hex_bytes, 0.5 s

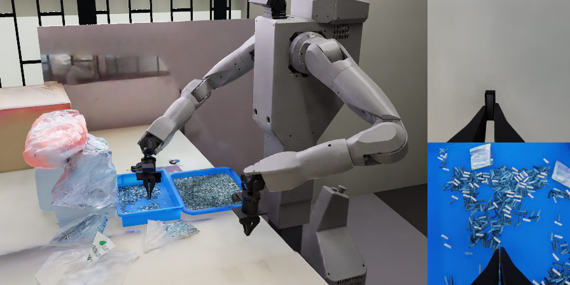R -258 859 1735, 7 75 -66, -99 0 -11, 1. L 117 858 1454, -4 99 12, 92 -1 40, 8. Camera 890, 0 34 94, 100 0 0

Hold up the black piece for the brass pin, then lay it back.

7B780A852800800800FFF7C27FB897800800800F34
